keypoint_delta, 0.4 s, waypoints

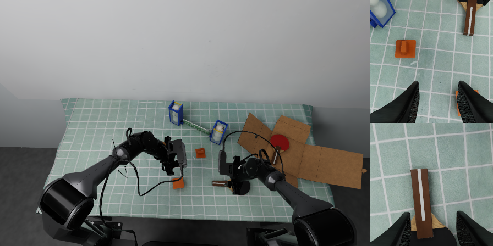R 178 849 226, -25 97 8, 13 -5 99, 45. L -14 770 277, 57 82 7, 11 0 -99, 39. Camera 911, 0 87 50, 100 0 0

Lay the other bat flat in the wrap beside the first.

R493501499502498481493503491 L500500500501500495500500504
